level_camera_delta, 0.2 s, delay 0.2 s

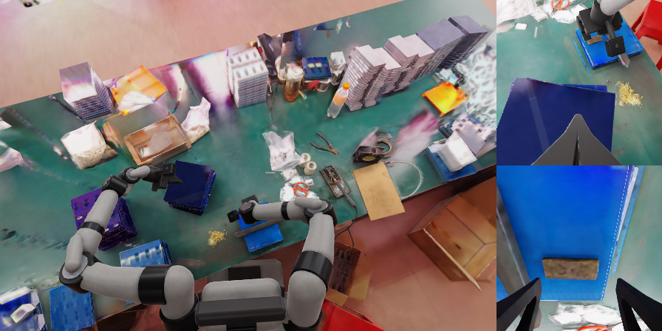R 34 1284 307, 19 98 8, -35 -1 94, 65. L -262 1045 365, 74 67 -2, -3 0 -100, 0. Camera 1354, 0 92 38, 100 0 0

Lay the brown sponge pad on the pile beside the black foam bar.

R503498500499501499502 L500500500
